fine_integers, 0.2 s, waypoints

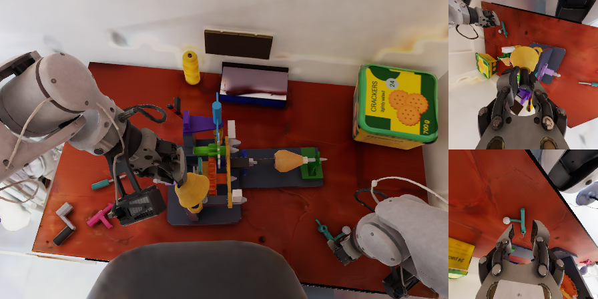R 244 -297 60, -1 1 -100, -58 82 2, 37. L 344 61 286, -16 -54 -83, -18 84 -51, 18. Camera 167 -24 852, 37 0 -93, 0 -100 0
24358,-29651,6003,9505,-29904,-246,3655,34381,6081,28590,1875,-28184,8156,1779

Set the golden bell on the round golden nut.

24334,-29671,5986,9501,-29904,-231,3560,33654,5319,28870,246,-29382,6785,0
